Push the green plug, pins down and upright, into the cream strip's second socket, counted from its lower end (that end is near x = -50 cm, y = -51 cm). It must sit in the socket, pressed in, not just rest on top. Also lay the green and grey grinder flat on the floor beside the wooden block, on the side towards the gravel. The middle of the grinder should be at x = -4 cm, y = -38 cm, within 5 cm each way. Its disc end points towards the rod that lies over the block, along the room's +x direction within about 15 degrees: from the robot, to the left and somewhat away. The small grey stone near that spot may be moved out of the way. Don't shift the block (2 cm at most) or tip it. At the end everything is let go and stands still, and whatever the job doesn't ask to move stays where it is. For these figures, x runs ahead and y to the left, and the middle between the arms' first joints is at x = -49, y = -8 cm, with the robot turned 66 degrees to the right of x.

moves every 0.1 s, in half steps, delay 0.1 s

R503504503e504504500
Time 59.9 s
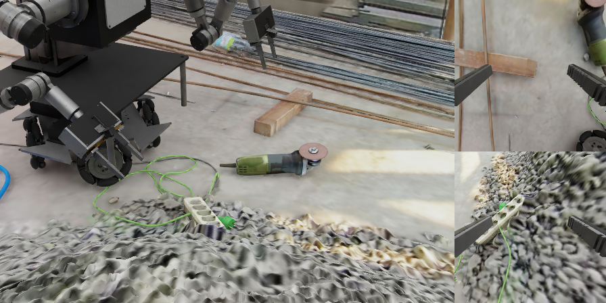C531 R438725609573561468460500409092e319707647 L537728785527596490459502409092e486710815

R515520513507500501500e517512499
R528538523516500502500e535524495
R542552534521498503500e552534494
R557562549525496506500e572542489
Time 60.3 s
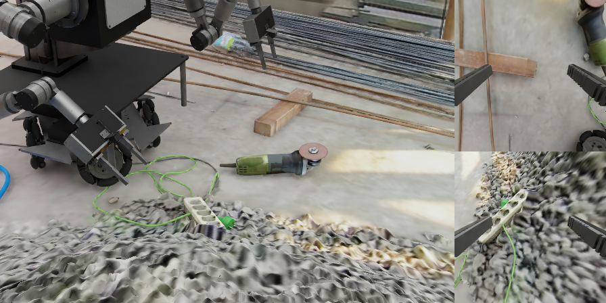C531 R443733613571566474459508409092e326711646 L537728785527596490459501409092e486710815

R570568563526496510500e588544486
R580568576525492513500e602544482
R587568586523488516500e612538480
R588562592519488518500e624530477
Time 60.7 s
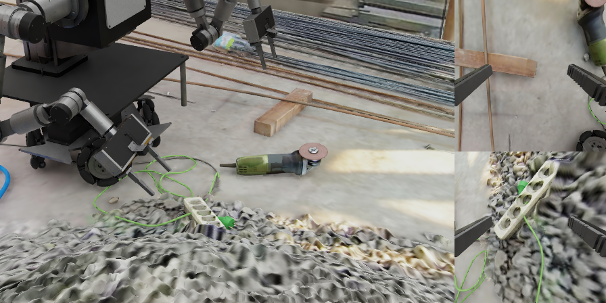C531 R459749628564576491461522411092e346719643 L537728785527596490459501409092e486710815

R584552589512486521500e631518474
R580546580503484527500e639508472
R575534563495486527500e643494471
R565524536487488525500e636480471
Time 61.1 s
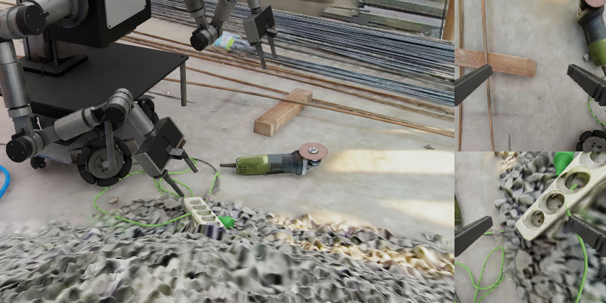C531 R476761645548588500465519408092e374721637 L537728785527596490459501409092e486710815

R553514511479492527500e630468472
R548500485471496524500e626456473
R546486461465500520500e614450475
R540474442464506518500e603444480
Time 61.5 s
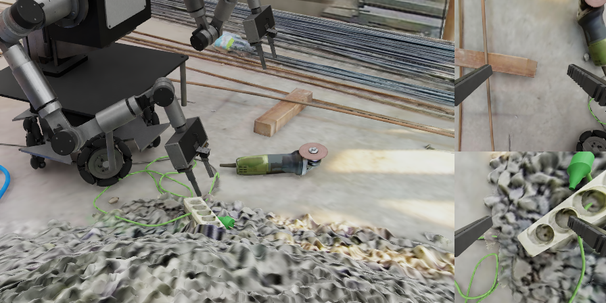C531 R486762642530594483465494406092e400713631 L537728785527596490459501409092e486710815

R534464434465508514500e587444483
R529458434467510509500e570448486
R524458441472510506500e555454490
R517464455478506505500e539466493
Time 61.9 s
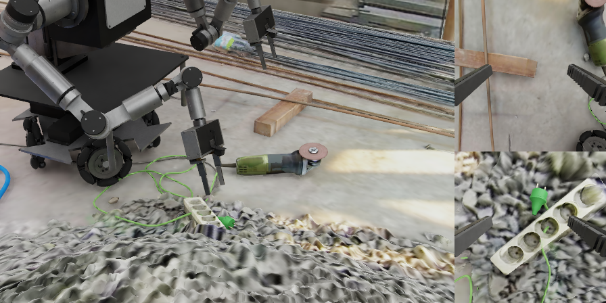C531 R492754628520589459460469414092e416703628 L537728785527596490459501409092e486710815

R511478475487504501500e523480496
R503492492e508492499
hold
hold
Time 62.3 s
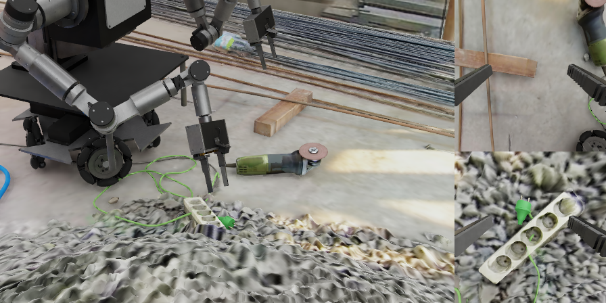C531 R493752625519587454458464417092e420700627 L537728785527596490459501409092e486710815

hold
hold
R510514493502508499460
R519526485504518494460
R528538479507524490461
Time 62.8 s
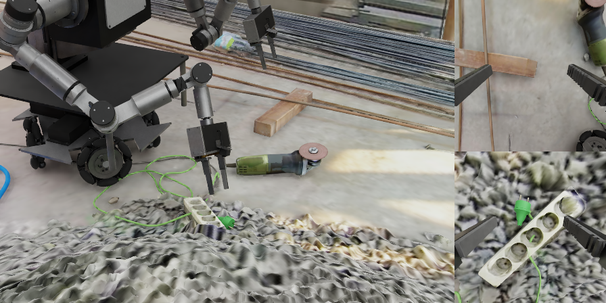C531 R494755623517587453452466419068e421699628 L537728785527596490459501409092e486710815

R532546474508528490474
R521548479506518493487
R509548485501506497495
R503534492e492512517
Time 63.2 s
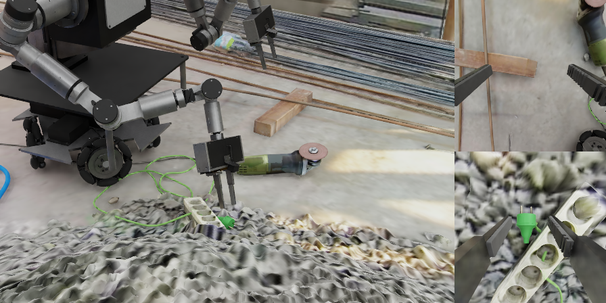C531 R500764618516588454439473426043e422699631 L537728785527596490459501409092e486710815

R500520496e493510514
R500508500
hold
hold
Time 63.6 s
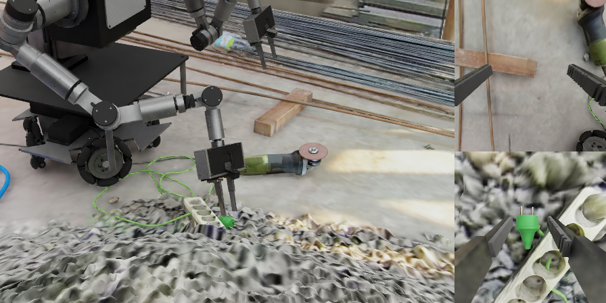C531 R500767618516587454438472426042e421700633 L537728785527596490459501409092e486710815

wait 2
R499516498
R499530498
R498532496
R499528494
R499526494
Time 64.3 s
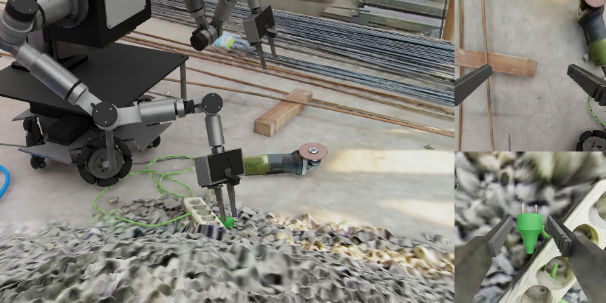C531 R500773617516588454439472426042e420701634 L537728785527596490459501409092e486710815

R500524496
R501514497502500499460
R500504500502500499460
R499500498500500500467
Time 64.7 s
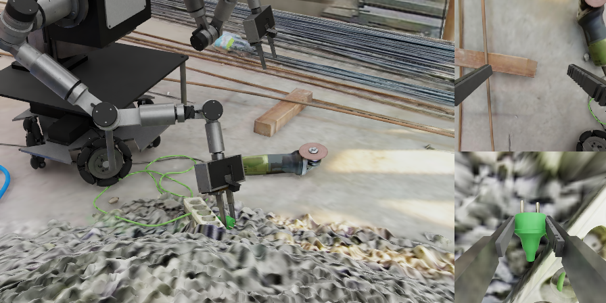C531 R500776616516588455439473426033e420701634 L537728785527596490459501409092e486710815

R500500500500500500467
R500502500500500500467
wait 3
R507498501500506500490
R514496502500514500490
R510498502500518500490
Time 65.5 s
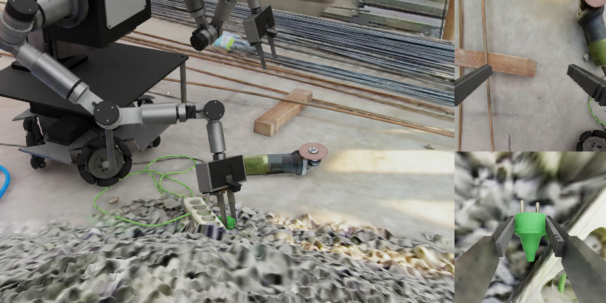C531 R501776616513588454435472429033e423699636 L537728785527596490459501409092e486710815

R508500503500520500490
R507502501500520500490
R505500502500516500490
R503500501500508500514
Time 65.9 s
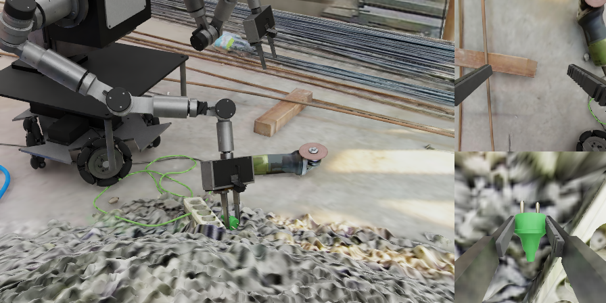C531 R502776616507587452426472439033e429694641 L537728785527596490459501409092e486710815

R501500502500502500512
R501500502500500500508
hold
hold
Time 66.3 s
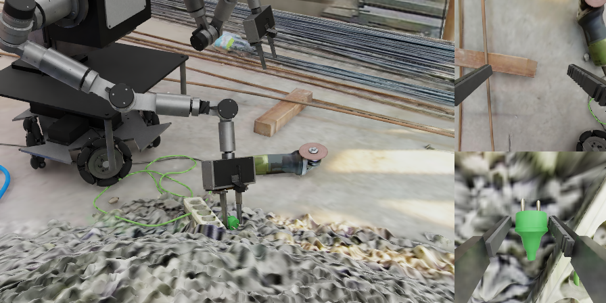C531 R502776616506588452425472440045e429694641 L537728785527596490459501409092e486710815

hold
R491500509500500496500
R484498518502500490500
R483502516504502485500
R489504509503502483500
R492506501502500490500e469528499
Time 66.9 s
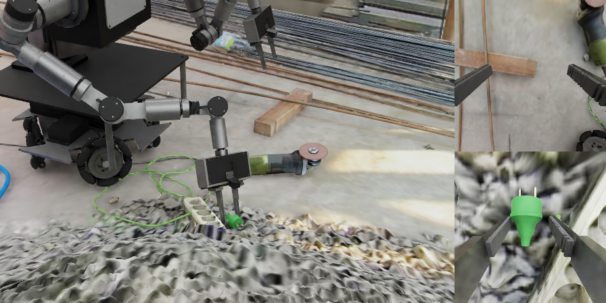C531 R500776621516588455422483439045e422700639 L537728785527596490459501409092e486710815

R496502500e488510508
hold
hold
hold
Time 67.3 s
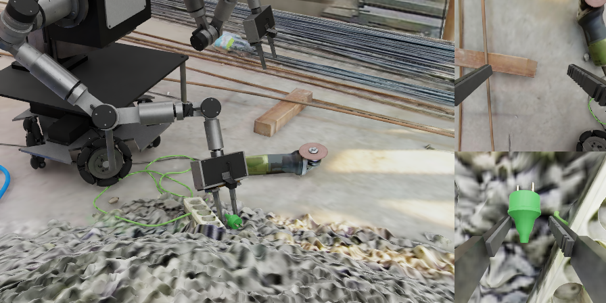C531 R500776620517588455422484440045e419703638 L537728785527596490459501409092e486710815

hold
R507500501
R513502505501498497500
R505504502501498497460
R502502499500500500460
R500500500500500500466
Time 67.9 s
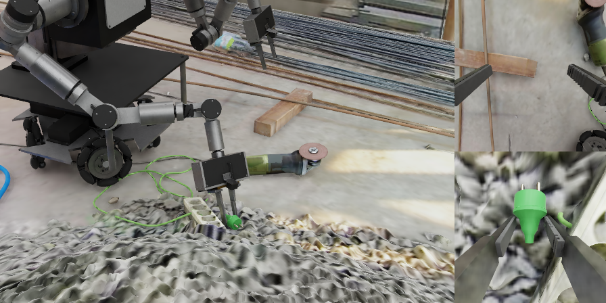C531 R501777620518588455422485439032e419703639 L537728785527596490459501409092e486710815

R501500502500500500469
R500500500500500500469
R500500500500500500469
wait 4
R500500500500500500514
R500500500500500500511
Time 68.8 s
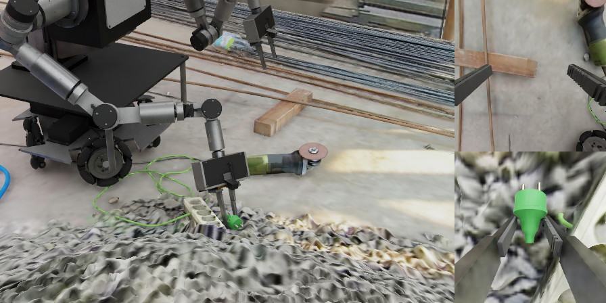C531 R501777621518588455422485439034e419703639 L537728785527596490459501409092e486710815

R500500500500500500507
hold
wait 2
R503500497
R504500494
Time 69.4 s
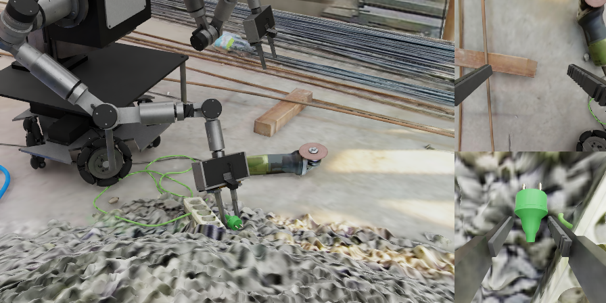C531 R501777620518588455422485439042e420703639 L537728785527596490459501409092e486710815

R503500497500500500460
R501500497500500500460
R500500500500500500469
R500500500500500500470
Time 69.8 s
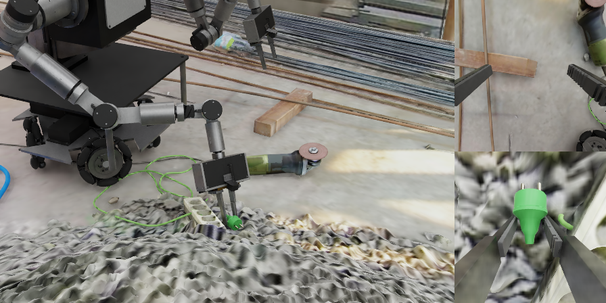C531 R501777620518588455422484439031e420703639 L537728785527596490459501409092e486710815

R500500500500500500470
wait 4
R500500500500500500514
R500500500500500500511
R500500500500500500508
hold
hold
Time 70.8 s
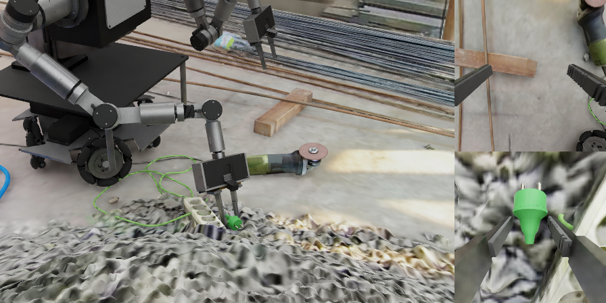C531 R501777620518588455422484439042e420703639 L537728785527596490459501409092e486710815

hold
R503498497
R507496492
R504498494500500500460
R501500497500500500460
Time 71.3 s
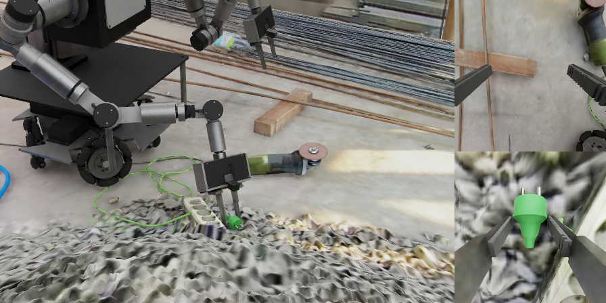C531 R502777619518588455422485439034e420702638 L537728785527596490459501409092e486710815

R500500500500500500466
R500500500500500500467
R500500500500500500467
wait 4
R505478502
R510454502
R510430507508506499490
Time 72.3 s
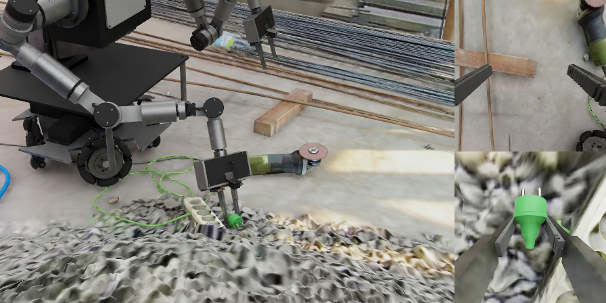C531 R503772620518588455422485439034e421701637 L537728785527596490459501409092e486710815

R506416513516512497490
R486442522537528494490
R467472528558544491490
R460482527563548489490
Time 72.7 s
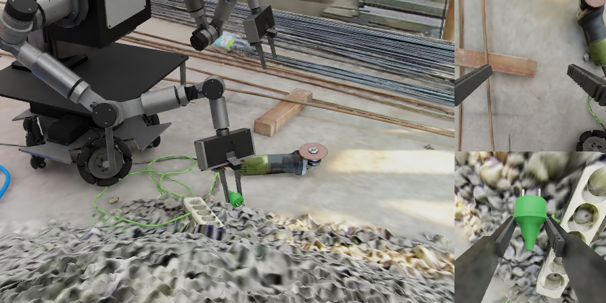C531 R501759625515596478411504455034e421700633 L537728785527596490459501409092e486710815

R458488528565548488490
R457490526566548490490
R460490527566548490490
R460488529566548490490
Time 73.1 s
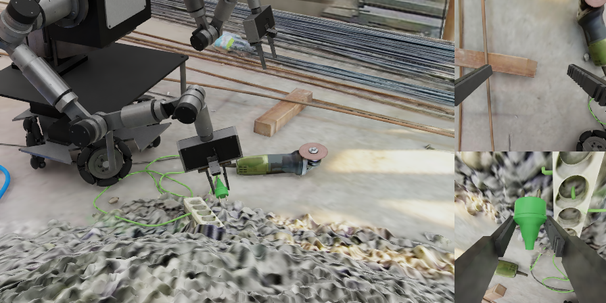C531 R492756631524595521403524499034e410707629 L537728785527596490459501409092e486710815

R458488528566548490490
R458490528564546491490
R457492526562546492490
R469512514543532494490
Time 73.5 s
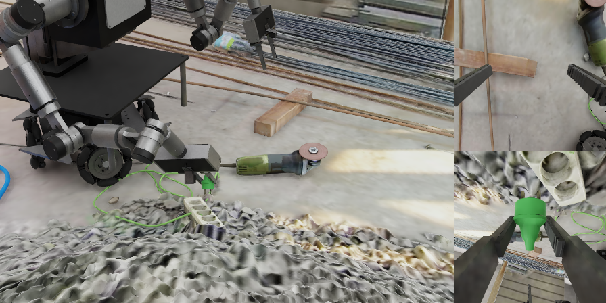C531 R483753637544574551413520545034e396715632 L537728785527596490459501409092e486710815

R479534503525518497490
R490530498513508499490
R496524495
R498512496
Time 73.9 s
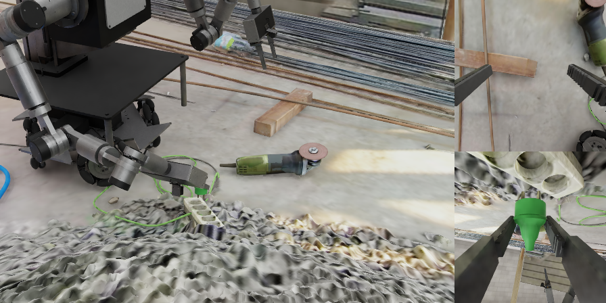C531 R481759637549567556417516554034e389718636 L537728785527596490459501409092e486710815

hold
hold
hold
R498508490
R494518483
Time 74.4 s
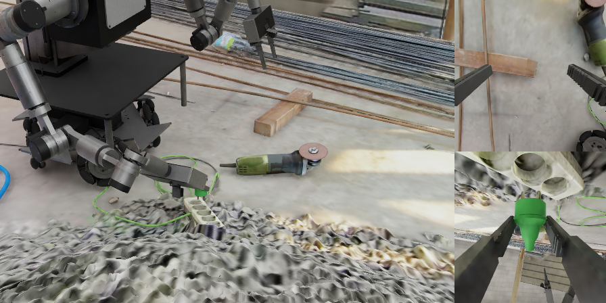C531 R480760636549567556417515554034e389718635 L537728785527596490459501409092e486710815

R495526485
R498528490
R499520494
R500512496
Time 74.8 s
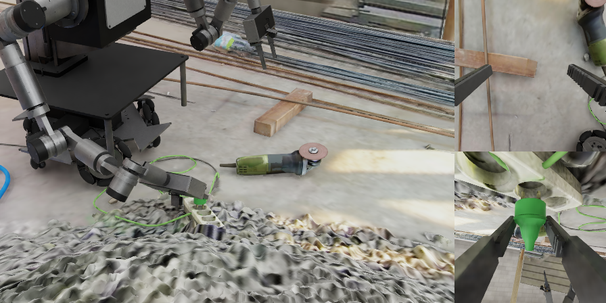C531 R480765634549567556417515554034e388718634 L537728785527596490459501409092e486710815

R499506498
hold
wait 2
R501506497
R500510496
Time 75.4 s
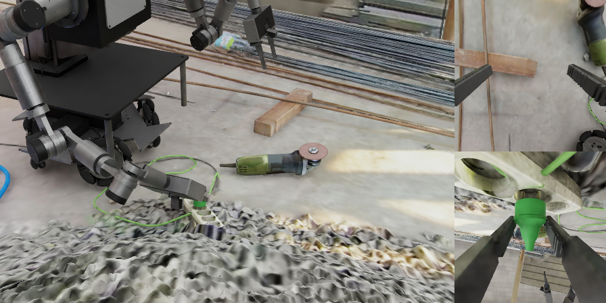C531 R480767634549567556417515554034e388718634 L537728785527596490459501409092e486710815

R499510498
R499512498
R500512496
R500512496
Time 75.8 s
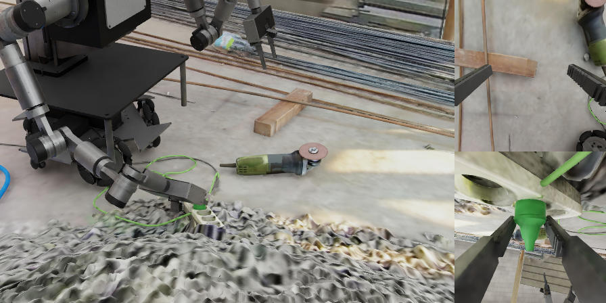C531 R479769633549567556417515554034e388718633 L537728785527596490459501409092e486710815

R499506498
hold
hold
hold
R500500500500500500514
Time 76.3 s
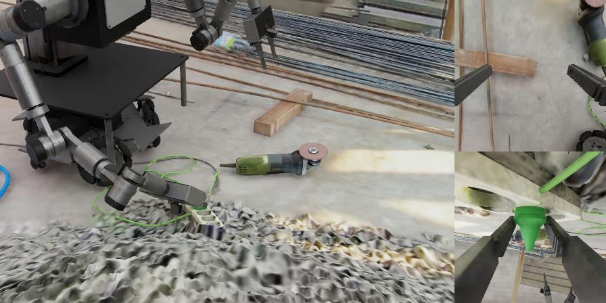C531 R479770633549567556417515554034e388718633 L537728785527596490459501409092e486710815

R500500500500500500506
R500498500
R500496500
R501498502500500500460
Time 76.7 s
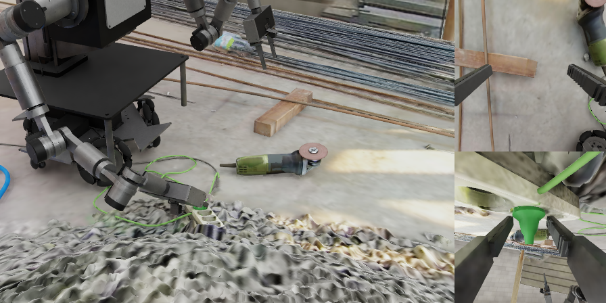C531 R479770633549567556417515554040e388718633 L537728785527596490459501409092e486710815

R501498502500500500460
R500500500500500500468
R500500500500500500468
R500502500500500500468
R501506497
R501504497
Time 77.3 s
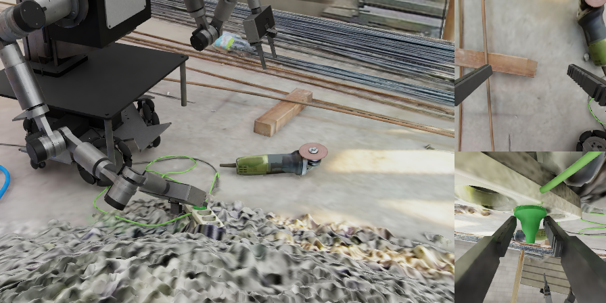C531 R480770633549567556417516554032e388718633 L537728785527596490459501409092e486710815

hold
hold
hold
R500500500500500500514
R500498500500500500510
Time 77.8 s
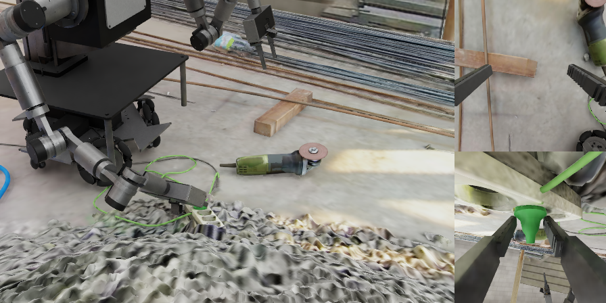C531 R480770633549567556417516554035e388718633 L537728785527596490459501409092e486710815

R500496500500500500506
R499494503
R500472509500500500517
R499452513500500500517
